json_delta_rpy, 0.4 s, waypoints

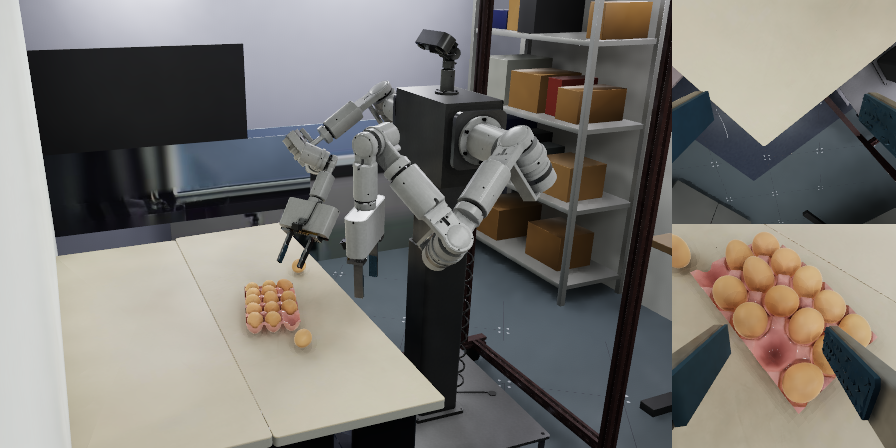R 474 8 130, 54 41 -74, 63 -77 3, 60. L 418 420 237, -4 -4 -100, -65 -76 6, 94. Camera 954 1672 870, -33 -88 -34, -94 35 0

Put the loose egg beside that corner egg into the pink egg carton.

{"right": {"position": {"x": 0.3, "y": -10.0, "z": 2.1}, "rotation": {"roll": -2.1, "pitch": 1.4, "yaw": 0.3}}, "left": {"position": {"x": 0.0, "y": -0.1, "z": -0.2}}}
